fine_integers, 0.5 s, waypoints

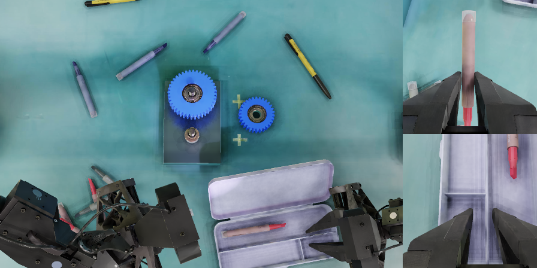R -174 -204 16, -13 67 -73, 98 19 -1, 16. L -154 60 94, 19 -36 -91, -94 -34 -6, 10. Camera -160 5 804, 21 -2 -98, 0 -100 2
-17422,-20447,1637,-15910,-19197,-6142,1628,-15411,5954,9383,23651,-16744,5471,968

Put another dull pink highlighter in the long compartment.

-17035,-20459,1323,-16095,-19194,-6141,1591,-14690,-9822,8890,22445,-19135,6309,0
